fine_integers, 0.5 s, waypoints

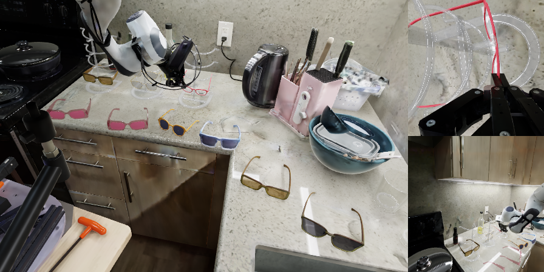R 769 -228 79, 40 -34 -85, -89 6 -45, 4. Camera -165 -603 613, 75 22 -63, 32 -95 5
76941,-22812,7925,-19249,22301,-8283,352

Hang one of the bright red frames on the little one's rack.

76915,-22655,6948,-19100,22074,-8628,0
